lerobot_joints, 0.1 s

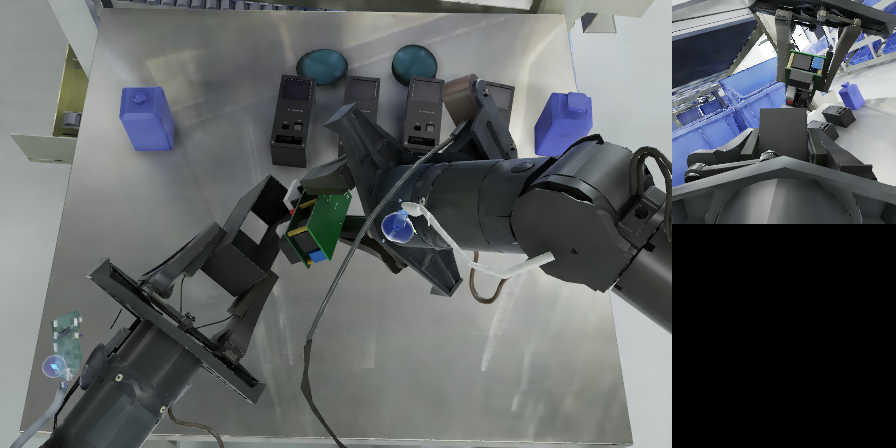R joints 48 79 -68 15 42 80, 237 13 212, 34 60 -72, 51 52 68, 34. L joints -80 62 -8 -55 -63 -115, 200 94 181, 84 -54 0, -46 -72 -53, 40. Camera -4 20 712, 41 -1 -91, 1 -100 2
{"right_j1.pos": 48.0, "right_j2.pos": 78.6, "right_j3.pos": -68.4, "right_j4.pos": 14.8, "right_j5.pos": 42.0, "right_j6.pos": 79.8, "right_grip.pos": 40, "left_j1.pos": -79.5, "left_j2.pos": 61.6, "left_j3.pos": -7.8, "left_j4.pos": -54.8, "left_j5.pos": -63.1, "left_j6.pos": -115.4, "left_grip.pos": 47}

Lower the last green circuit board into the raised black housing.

{"right_j1.pos": 48.0, "right_j2.pos": 78.1, "right_j3.pos": -68.6, "right_j4.pos": 16.7, "right_j5.pos": 39.2, "right_j6.pos": 79.1, "right_grip.pos": 0, "left_j1.pos": -79.5, "left_j2.pos": 61.6, "left_j3.pos": -7.8, "left_j4.pos": -54.8, "left_j5.pos": -63.1, "left_j6.pos": -115.4, "left_grip.pos": 0}
